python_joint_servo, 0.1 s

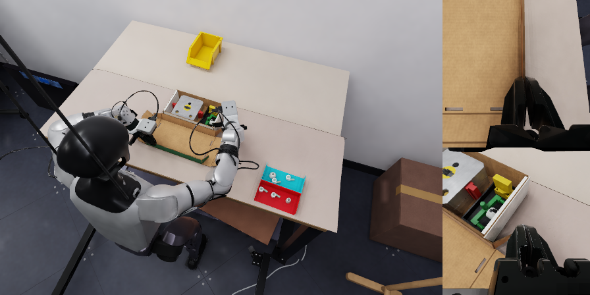R joints -62 -42 37 38 45 37 26, 434 -140 63, 60 41 -69, 54 -84 -3, 0. L joints -54 63 -55 -8 -28 29 -55, 262 85 34, 0 -58 -81, -100 -1 0, 3. Camera -145 -360 937, 46 19 -86, 38 -92 0
right.servo_j([-1.080, -0.740, 0.638, 0.664, 0.778, 0.640, 0.462])
right.gripper.move(0.000)
left.servo_j([-0.942, 1.092, -0.952, -0.133, -0.497, 0.510, -0.966])
left.gripper.move(0.003)

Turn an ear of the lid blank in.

right.servo_j([-1.128, -0.653, 0.660, 0.761, 0.747, 0.615, 0.432])
left.gripper.move(0.000)
